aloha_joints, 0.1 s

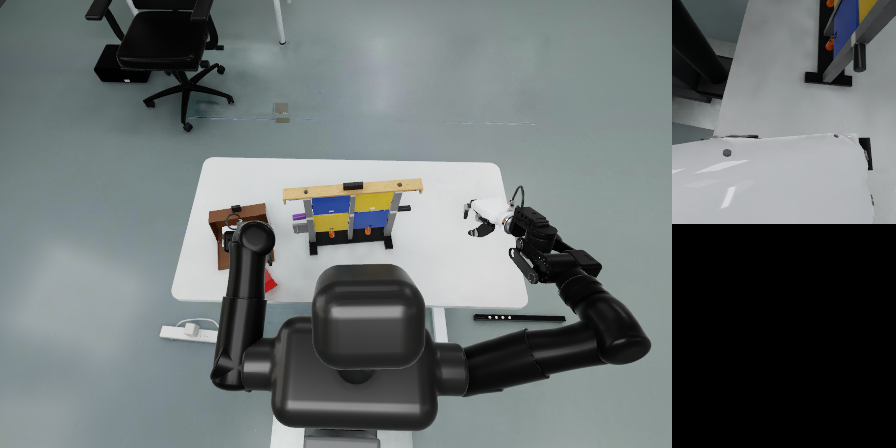R joints 160 -61 -88 102 -47 8 4, 400 -324 278, -3 50 -87, 98 18 7, 38, tips -54 108 197, -55 181 186, -64 128 153, -84 130 144, -104 131 134. L joints -108 1 92 -89 -9 18 8, 410 363 55, -7 -16 -98, 89 43 -14, 60, tips 39 112 194, 41 193 191, 56 130 159, 76 134 150, 96 137 141. Camera -93 30 1190, 47 2 -88, 3 -100 -1
[-1.879, 0.016, 1.602, -1.554, -0.159, 0.306, 0.133, 0.64, 0.039, 0.112, 0.194, 0.041, 0.193, 0.191, 0.056, 0.130, 0.159, 0.076, 0.134, 0.150, 0.096, 0.137, 0.141, 2.795, -1.073, -1.544, 1.788, -0.815, 0.131, 0.072, 0.38, -0.054, 0.108, 0.197, -0.055, 0.181, 0.186, -0.064, 0.128, 0.153, -0.084, 0.130, 0.144, -0.104, 0.131, 0.134]

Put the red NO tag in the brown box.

[-1.860, 0.037, 1.565, -1.551, -0.040, 0.339, 0.200, 0.16, 0.039, 0.112, 0.194, 0.041, 0.193, 0.191, 0.056, 0.130, 0.159, 0.076, 0.134, 0.150, 0.096, 0.137, 0.141, 2.795, -1.073, -1.544, 1.788, -0.815, 0.131, 0.072, 0.43, -0.054, 0.109, 0.197, -0.055, 0.181, 0.186, -0.064, 0.128, 0.153, -0.084, 0.130, 0.144, -0.104, 0.131, 0.134]
